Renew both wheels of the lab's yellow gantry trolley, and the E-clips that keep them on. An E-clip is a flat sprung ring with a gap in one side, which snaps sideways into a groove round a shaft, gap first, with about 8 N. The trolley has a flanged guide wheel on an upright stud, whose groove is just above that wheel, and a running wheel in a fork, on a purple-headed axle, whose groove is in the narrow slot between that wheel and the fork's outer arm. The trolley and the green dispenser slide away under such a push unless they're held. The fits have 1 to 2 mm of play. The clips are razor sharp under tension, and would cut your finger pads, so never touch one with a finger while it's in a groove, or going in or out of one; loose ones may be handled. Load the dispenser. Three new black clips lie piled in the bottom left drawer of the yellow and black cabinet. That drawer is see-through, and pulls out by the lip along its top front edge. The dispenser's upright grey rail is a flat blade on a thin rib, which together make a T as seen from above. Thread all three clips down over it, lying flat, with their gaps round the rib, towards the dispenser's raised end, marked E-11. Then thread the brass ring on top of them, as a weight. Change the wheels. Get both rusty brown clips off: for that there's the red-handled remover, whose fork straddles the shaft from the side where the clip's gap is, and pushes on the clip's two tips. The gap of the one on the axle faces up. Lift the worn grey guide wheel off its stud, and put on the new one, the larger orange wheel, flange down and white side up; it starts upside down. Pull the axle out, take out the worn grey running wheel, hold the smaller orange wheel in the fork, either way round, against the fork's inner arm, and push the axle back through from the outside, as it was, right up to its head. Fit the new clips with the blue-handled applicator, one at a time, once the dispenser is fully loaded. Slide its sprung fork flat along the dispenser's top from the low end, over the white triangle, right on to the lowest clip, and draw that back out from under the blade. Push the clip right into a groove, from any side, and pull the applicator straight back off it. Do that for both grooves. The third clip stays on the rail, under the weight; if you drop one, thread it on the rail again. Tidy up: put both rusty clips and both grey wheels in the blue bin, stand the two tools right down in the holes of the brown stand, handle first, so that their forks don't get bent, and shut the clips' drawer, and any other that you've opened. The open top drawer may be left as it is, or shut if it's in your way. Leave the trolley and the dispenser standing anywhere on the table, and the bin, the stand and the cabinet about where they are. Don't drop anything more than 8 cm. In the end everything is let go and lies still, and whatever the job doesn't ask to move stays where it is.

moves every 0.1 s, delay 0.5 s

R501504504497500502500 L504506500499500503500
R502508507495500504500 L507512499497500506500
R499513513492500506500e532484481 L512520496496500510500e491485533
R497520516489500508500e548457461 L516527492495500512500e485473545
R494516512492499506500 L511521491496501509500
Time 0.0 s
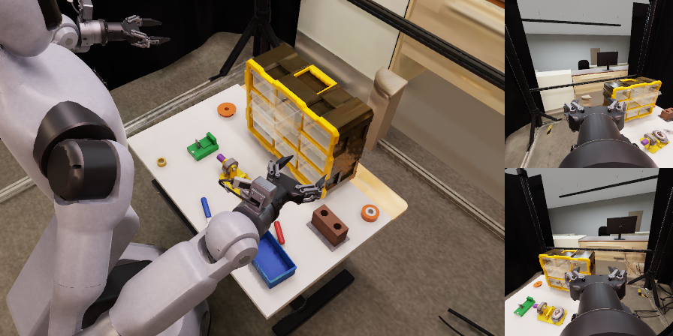C551 R533691405558525578580501440090e420702299 L435689534589524538539501408090e305700448

R492520509492499506500 L508522489496501509500
R491525510490500509500e548450475 L508528488495500512500e485452553
R491521509490499507500e543455481 L507526486495501511500e489456547
R489522507490499506500 L505527485495501512500
R486526507488500509500 L504531483494500514500
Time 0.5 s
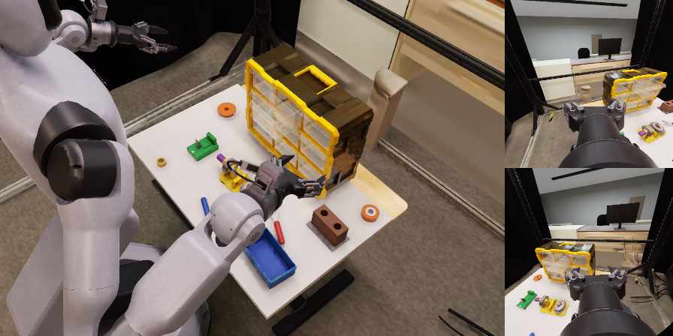C551 R533698410555541573579501439090e436692290 L440699532584541536539501408090e301692463

R489517506491499506500e541460497 L504520486497501510500e507463542
R489517505491499506500 L503520485496501511500e513466540
R484527503488500510500 L500529481493500515500
R491516502492499506500e538456508 L501517489497501509500
R491515500491500505500e541440514 L499515489497500509500e524448538
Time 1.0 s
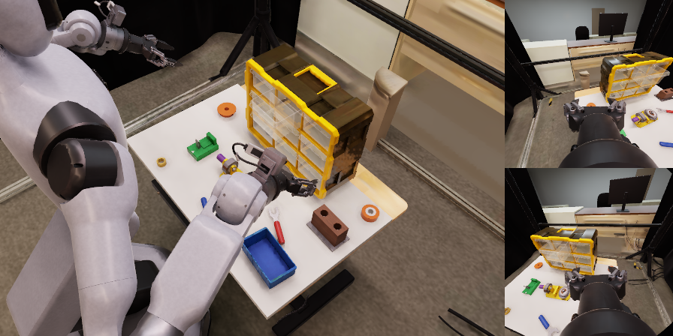C551 R528710413548561563578503437090e456673284 L443713526573561532541499409090e300675484

R483524498487501509500 L496523482494499514500e552394559
R481524496485500510500 L492526480494501518500
R482523493484500510500 L487524484495500519500
R481521492485500510500 L487520481495501518500
R481518491486500510500 L488516480494501516500e548472510
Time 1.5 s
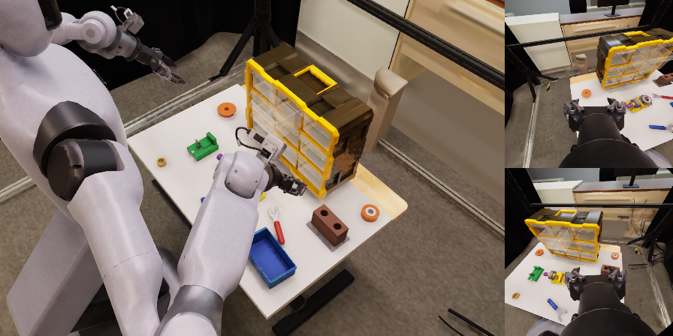C551 R522719415539576552578503437090e478649290 L443722519561575526542498409090e312653505

R482513490487500510500 L487510482494500515500
R485509490488500508500e512473535 L488505486495500513500
R490506492491500505500e508477530 L492502491496500510500
R492503492493500504500 L492499494497500508500
R492502491494501505500 L492497495498500506500
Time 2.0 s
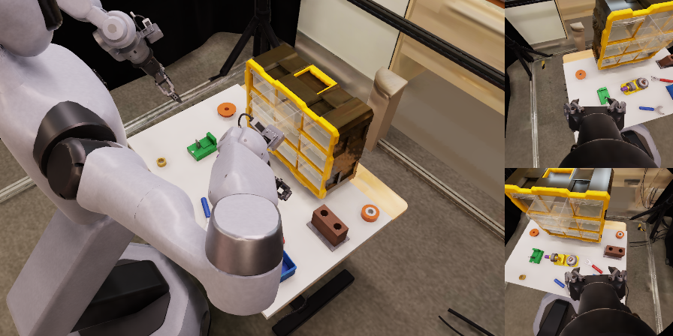C551 R510730412522593529577502436090e498616310 L438733507534593515542499409090e341614522

R495500493495500504500 L494496496498500505500e513483495
R497499495496500502500e499484516 L495496498498500505500e515482494
R498500497497500501500e498483516 L496497500499500504500
R499499496497500502500 L496497499499499503500
R498498495497501503500 L496496499499499503500
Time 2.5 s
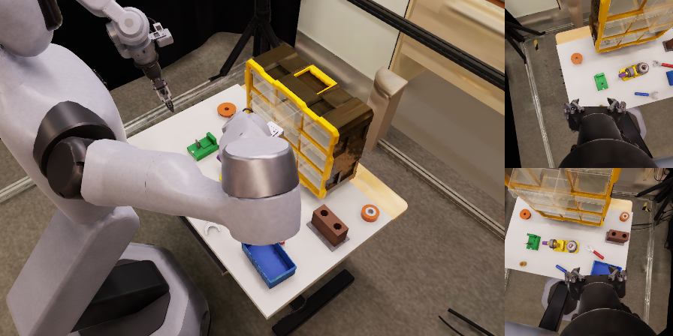C551 R503733407510599514576501435090e502605324 L432735501516599507543499410090e353606522

R499497495497501502500e497485513 L496495500499500504500e512483492
R500498497e496484515 L498497501e513482492
R503499499 L499498503
R502500499
hold
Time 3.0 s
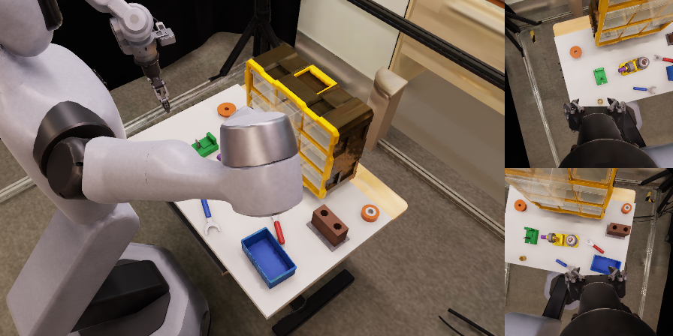C551 R501732405505600508576501435090e502600329 L429733499508600503544499410090e358600521

hold
hold
hold
hold
hold
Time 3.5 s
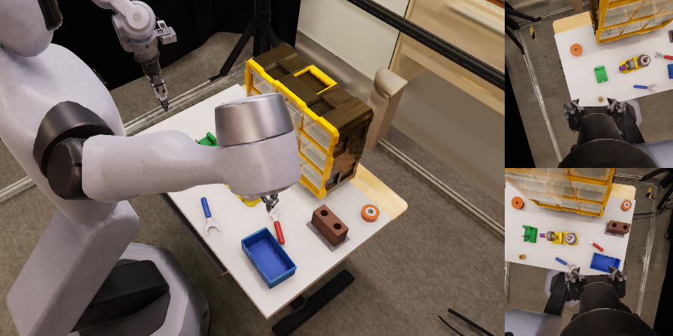C551 R501732404504600506576500435090e501597332 L428732499506600503543500410090e361596519

R500499505502500498460 L501501500502503499460
R499499509505500496460 L502501500504506497460
R494497520507500493460 L504503498506509496460
R490495530509500492460e505499513 L505504496508511496468e515493497
R489497523506499495460 L503504496506508498480e517490495
R491498522505499496465 L502505496505507499491
R493497531507500494480 L507506498506509497500
R490496532507499494495 L508507496506510497500
R490497532506499495500e512511522 L508507495507510497500
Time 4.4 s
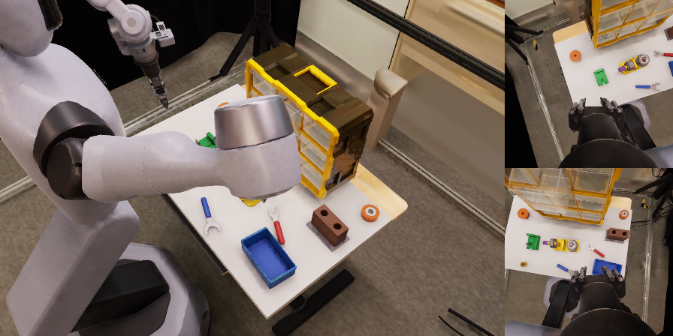C551 R501730413515598516575500434035e502597334 L431733500513598512532507406037e362596519

R493497534507500494500e513514524 L510507496507510497500
R493497534507499494500 L509508495506510497500
R494497533506499495500 L511508496507510497500
R498497535507500494500 L511509495507510497500
R500497534507500494500e509514527 L511509495507509497500
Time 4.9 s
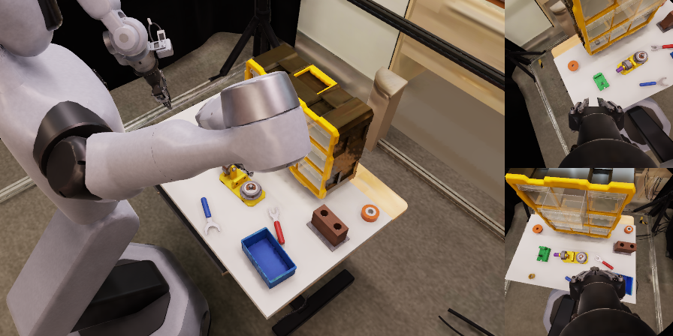C551 R499728428525593527575500433000e505597345 L436735500521595521518517403028e371595518

R503498533506499495500e508516523 L511509496507509497500
R507498534506500495500 L513509495507511496500
R509498531506500495500 L511509496507510497500
R514499526505500496500 L513511496508511497500
R520500523504500497500 L519512497510513495500
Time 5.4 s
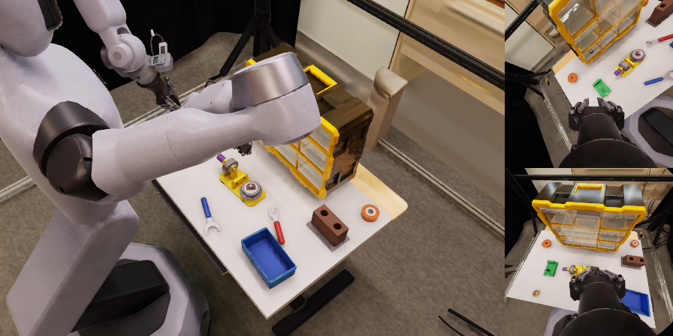C551 R498726446536585539574500433000e509602359 L442738498532590529503529404028e383599519

R519501519 L520514498511514495500
R516502513 L519515497510514496500
R515501512 L520515498510513496500e529527496
R516501513 L521515499511513495500e527529496
R519501515 L522515498511514495500
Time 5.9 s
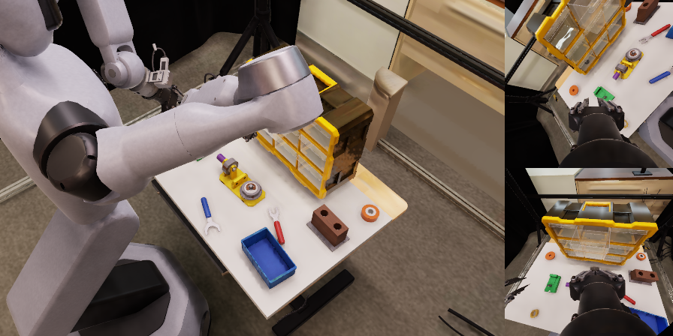C551 R505724461542577548574501433000e511606368 L452742497547582534486545412028e397606518

R521500516 L522515499511514495500
R522500517e503509503 L523513501511514495500
R522500517e503510504 L522514501511514495500e510529500
R521500517 L523513502512514494500e503531504
R522500517 L522514503511513494500
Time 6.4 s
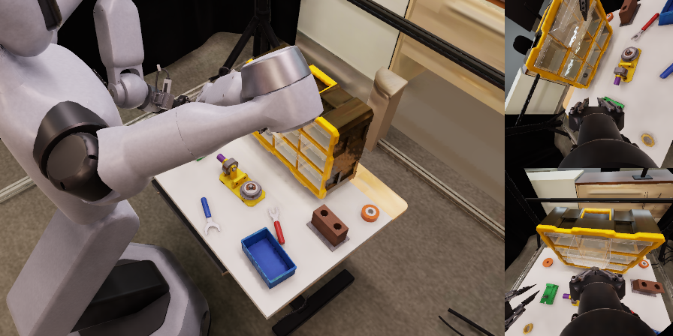C551 R513725467542577548575501433000e512608369 L464748495564569534470563428028e412618516

R519500515 L524513503511513495500
R517500513 L525511504512514495500e499524503
R509500508 L525510505512514494500e492525508
R503500503 L523511508511512494500
L523510507511513494500
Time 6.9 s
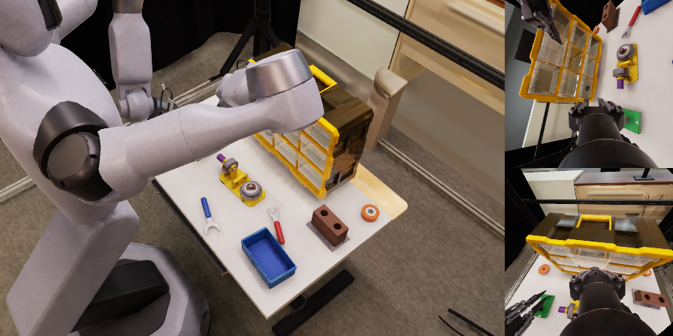C551 R524725476542577548575501433000e513610371 L477753494579555527462579452028e419631514

L521508508510513495500e496517503
L514506507507508496500e488513509
L511503510506505497500
L511502504505506497500
L510502507505506497500e495507503
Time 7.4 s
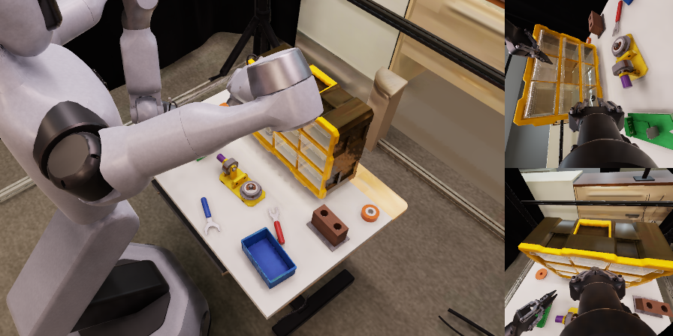C551 R528725479542577548574501433000e513611373 L490758495590542515461590479028e421640513

L506503504503504498500e491507506
L504502507
L505501504501501500500
L506500504
L507499505501501499500e496502503
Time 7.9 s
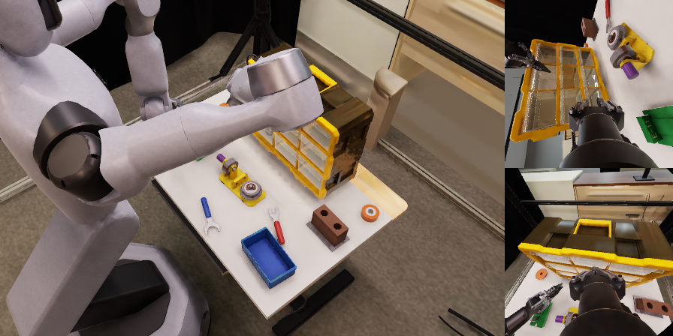C551 R528725479542577548574501433000e513611373 L496759497593535505465594495028e420645514

L506499504e494503504
L502501504
L500501500
hold
hold
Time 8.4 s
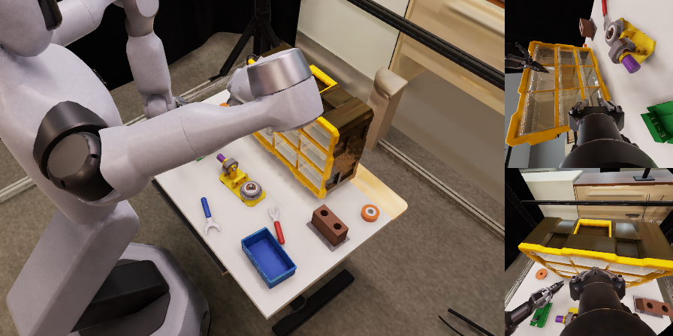C551 R528725479542577548574501433000e513611373 L499759500594535504466594498028e418646515

L504501504
L509501507
L507500505
L507499504
L507500505
L508499505
L506499503
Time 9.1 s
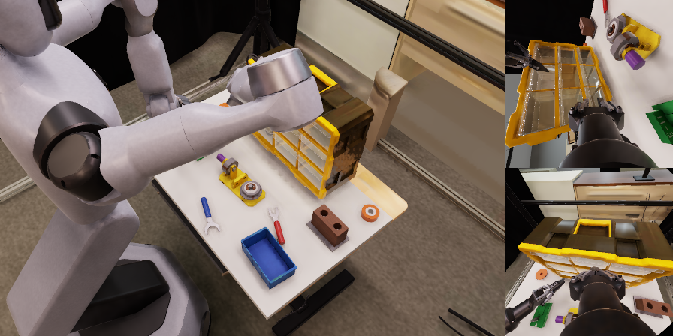C551 R528725479542577548574501433000e513611373 L501760502594534504466594498028e417646516

L506499503
L506499504
L507498505
L507498505
L505498503500501500472e496500503
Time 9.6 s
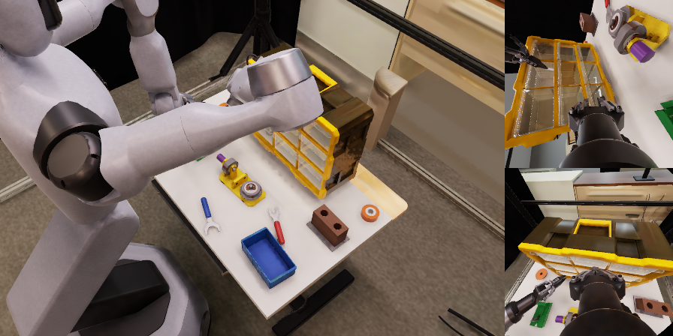C551 R528725479542577548574501433000e513611373 L504760504594534504466594498028e418646515

L503499501500501500472e496500503
L500500501500500500483
L499501501500500500485
L499501501500500500485
L500501501500499500485
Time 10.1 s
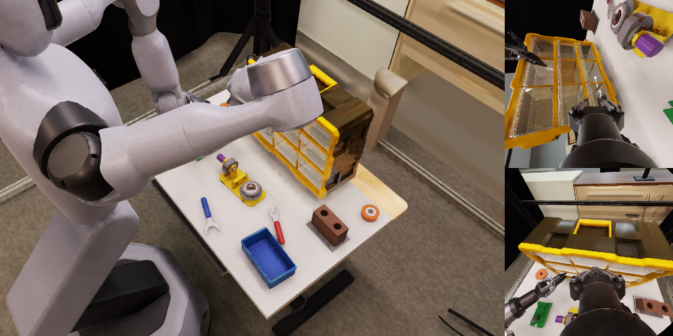C551 R528725479542577548574501433000e513611373 L506759505594534503466594498017e418646515

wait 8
L492501495
L484501489
L477501483
L475501482
L474501481
L476501482
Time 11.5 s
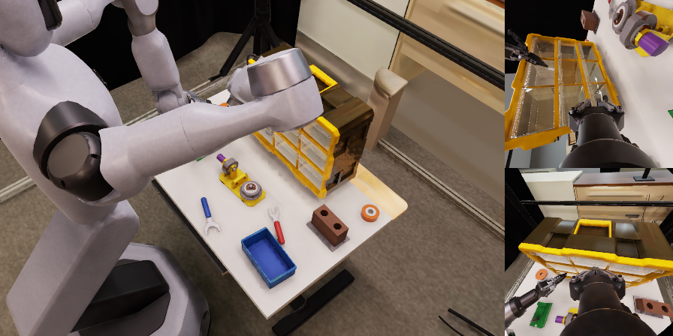C551 R528725479542577548574501433000e513611373 L506759505594534504466594498015e417646516

L484501488
L486501490
L486501489
L485501489e490504506
L488501491e490504506
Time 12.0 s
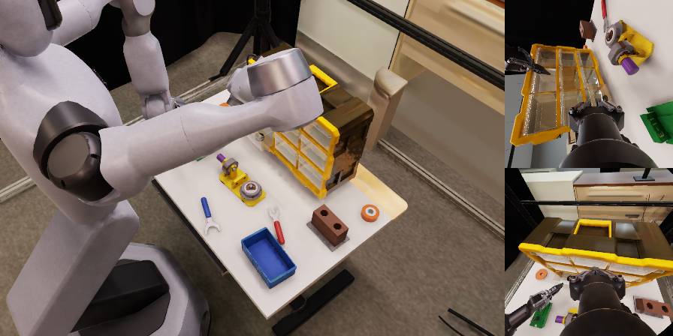C551 R528725479542577548574501433000e513611373 L495759497594534504466594498015e415647517

L491501493
L492501494
L492501494
L492501494
L492501494
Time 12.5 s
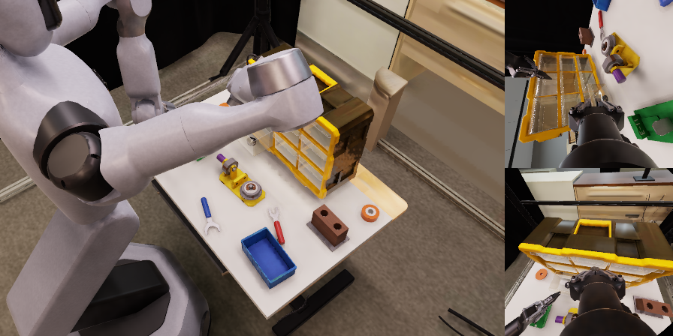C551 R528725479542577548574501433000e513611373 L489759492594534504466594498015e413649518

L493501495
L495501496
L497501498
L497501498
L498501498
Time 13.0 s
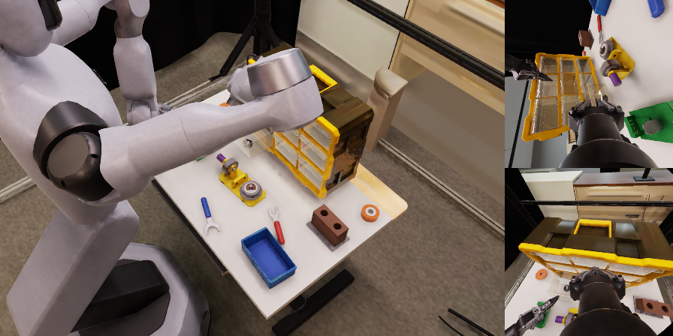C551 R528725479542577548574501433000e513611373 L486759490594534504466594498015e411650519

L498501498
L498501498e496501502
L498501498e496501502
L498501499
L498501499
L498501499
L498501499
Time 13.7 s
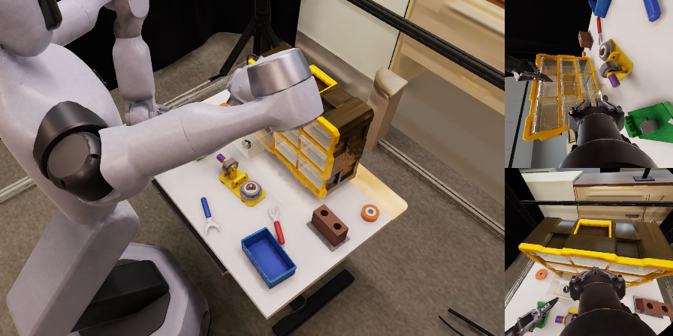C551 R528725479542577548574501433000e513611373 L486759490594534504466594498015e411650519

L498501499
L499501499
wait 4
R494500495 L499501499500501500515
R487500491 L499501499500501500515
R479501482498498500500 L493499495500500500512
R474502476497496501500 L490493490
R482501484498497501500 L492495492
R487504481497496501500 L496493496501502502500
R487506472496493501500 L499490497503504505500
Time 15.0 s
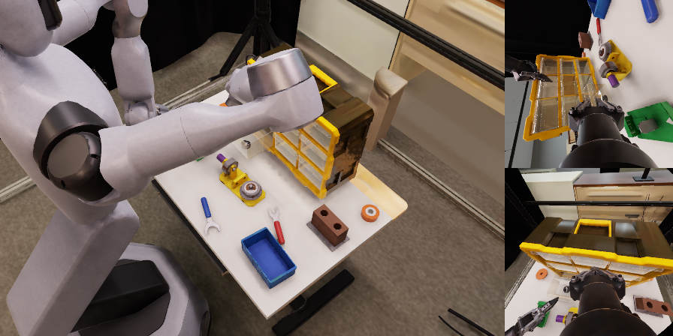C551 R526725477543577548574501433000e513610372 L484760489594535504465594498026e410650520

R486508468495493502500 L501486498504505505500
R488508467495493502500 L503485498504506506500
R490508466495492502500e499500469 L504486501505507508500
R491509466495493502500e499501469 L507484501505507507500
R491509467496493503500 L507485502505507507500
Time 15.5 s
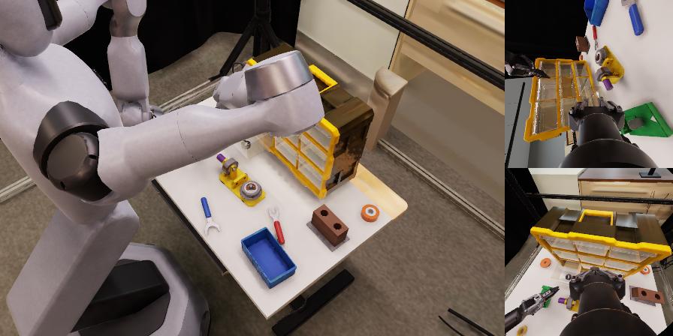C551 R517726466538580547580498440000e512608365 L479759486592540502460592500029e410646520

R492510465495492503500 L507486501505507508500
R495510465495493502500 L509486503505507507500
R495509467495493502500 L510487503505508507513
R495510465495493502500 L509488504506507508513e499467489
R496510466496493502500 L510487504506507507509e494471493
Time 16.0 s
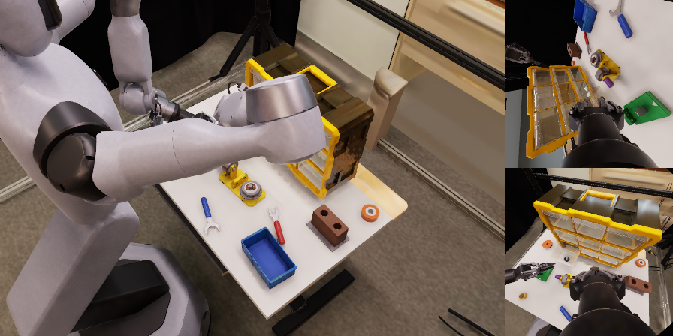C551 R512730450528585545587497452000e511607351 L479755486584554495447584512029e415629516

R496510466495493502500 L512487503504507506500
R497510465494493502500 L513489504505507507500
R497510467495493502500e491502476 L513490506505507507500
R498510466495493502500e491501478 L513490505505507507500e491483497
R498511465495492503500 L513491507506507507500e487486502
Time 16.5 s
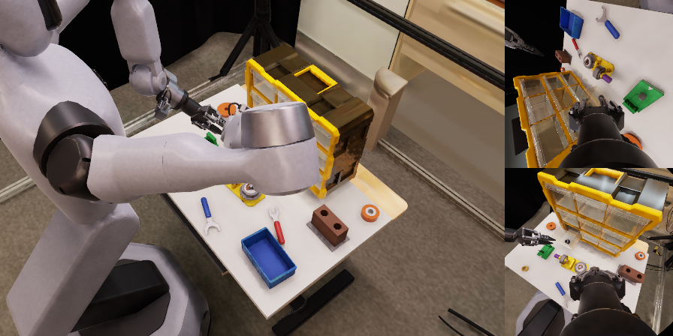C551 R509735433519589541594497465000e508606337 L480752487572568490436572527041e419612509

R499510467495492502500 L517489505504506505500
R501509468494492502500 L517491505505509508500
R500508471494491503500e495483508 L516493506507510510500e500490494
R503506481496495501500e498483514 L517491506505506505500e490498507
R504503489496496500500 L517492503503506505500
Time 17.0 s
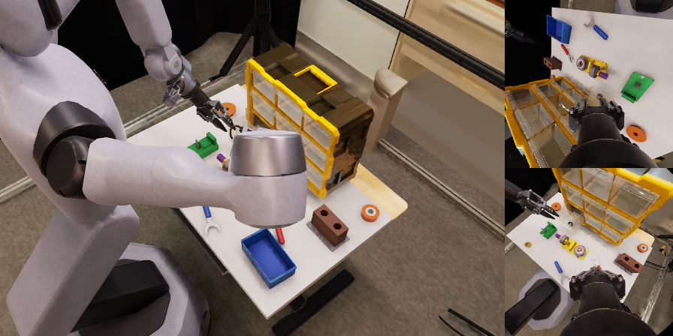C551 R507740416509593535598498480000e504605327 L482751489558581488429557541041e419602504

R501502492496495501500 L515496504506509510500
R502502495498497500500 L521496507508511511500e509503494
R501502498e500493510 L520497507507511511500e506510502
Re500492511 L519500505505509510500
R500501498 L517501502505508509500
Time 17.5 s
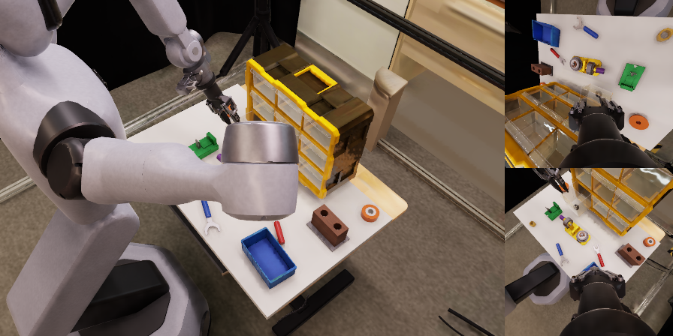C551 R507743404502596528600500493000e501600327 L485750492540591488426540555041e419599502

L514501502504506506500e506514503
L511502501504505505500e500518512
L510503499502505505500
L511502496502506505500
Re500496507 L510502500503505505500
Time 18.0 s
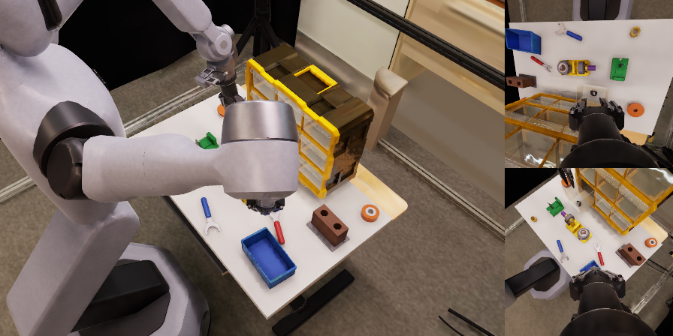C551 R507744403501597526600500496000e501598331 L490751495516599495432515571041e425602498

Re500495507 L508502499502504504500e500519510
L507500499e494515515
L507499495
L506497496
L505498497
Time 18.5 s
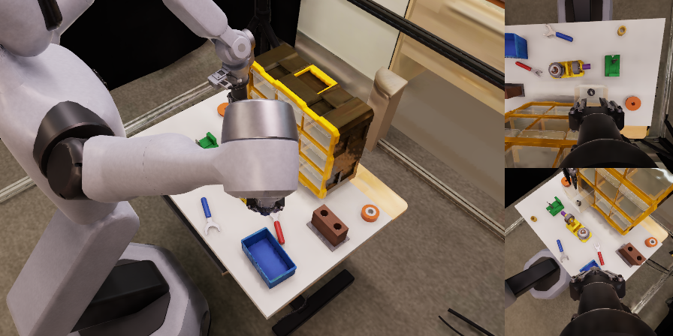C551 R507744403501596526600500496000e501597332 L491754496504600501438502578041e429608498

L503498498
L502499499
L502499499
L502499498
L502499498
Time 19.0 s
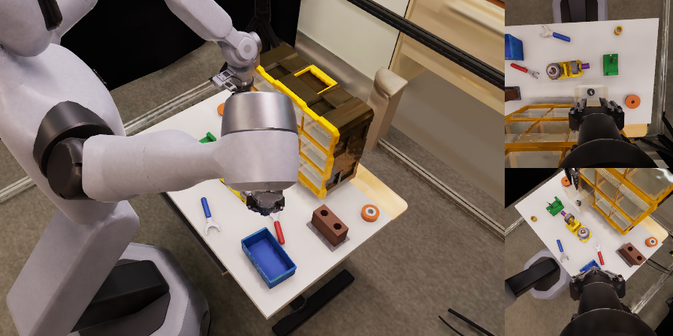C551 R507744403501597526600500496000e501596333 L492754496502600502439500579041e429612500

L502499499
L502499499
L502499499
L502499499
L502499498
L501499499
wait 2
L501500499501503499460
L501501500502506499460
L500503500503510498471e492509513
L501505500504514497491e489512517
L499510495503515497500
